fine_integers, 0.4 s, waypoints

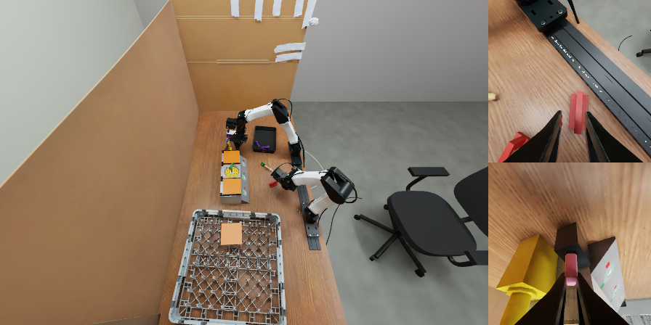R 424 -253 86, 13 33 -93, -92 39 1, 11. L 78 14 71, -38 -56 -74, -78 62 -8, 25. Camera 379 622 1060, 0 -61 -79, -100 0 0
42353,-25251,8579,-15584,23547,2983,1120,7764,1358,7130,10336,-22367,4966,2497

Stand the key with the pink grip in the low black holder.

41988,-25502,7238,-15901,24126,2427,0,7522,1799,6325,10464,-22413,4651,2490
